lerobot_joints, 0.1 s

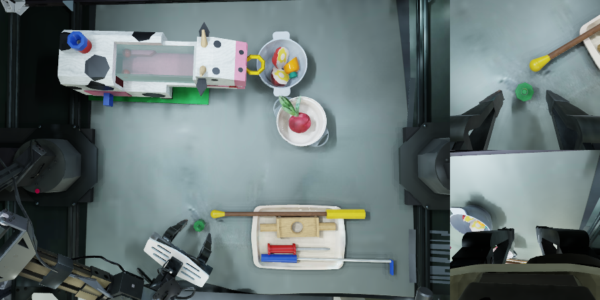R joints -74 33 -24 20 106 22, 373 -277 144, -49 19 -85, -10 -98 -16, 27. L joints -40 19 19 33 62 60, -156 114 44, 43 -25 -87, -50 -86 0, 55. Camera 9 3 859, 3 5 -100, 0 -100 -5
{"right_j1.pos": -73.7, "right_j2.pos": 32.9, "right_j3.pos": -24.0, "right_j4.pos": 20.4, "right_j5.pos": 105.6, "right_j6.pos": 21.8, "right_grip.pos": 43, "left_j1.pos": -40.5, "left_j2.pos": 18.8, "left_j3.pos": 19.5, "left_j4.pos": 33.1, "left_j5.pos": 61.5, "left_j6.pos": 60.4, "left_grip.pos": 90}

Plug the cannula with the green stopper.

{"right_j1.pos": -73.7, "right_j2.pos": 32.9, "right_j3.pos": -24.0, "right_j4.pos": 20.4, "right_j5.pos": 105.6, "right_j6.pos": 21.8, "right_grip.pos": 44, "left_j1.pos": -39.9, "left_j2.pos": 20.5, "left_j3.pos": 20.4, "left_j4.pos": 33.8, "left_j5.pos": 59.9, "left_j6.pos": 59.1, "left_grip.pos": 90}
